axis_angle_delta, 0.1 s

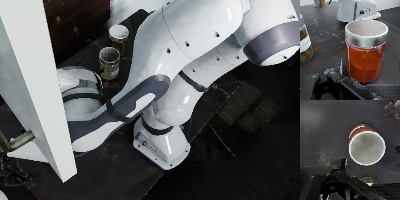R 116 15 177, 1 0 -100, 74 67 0, 88. L 140 70 83, -39 -87 -30, -91 41 0, 88. Camera -227 121 1004, 29 -44 -85, -67 -73 15

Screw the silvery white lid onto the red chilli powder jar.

right position: -0.2 0.1 0.0; rotation: 0.00 0.20 0.98 1.1; gripper: 8.8
left position: 0.0 0.0 0.7; rotation: 0.09 0.11 -0.99 0.8; gripper: 8.8
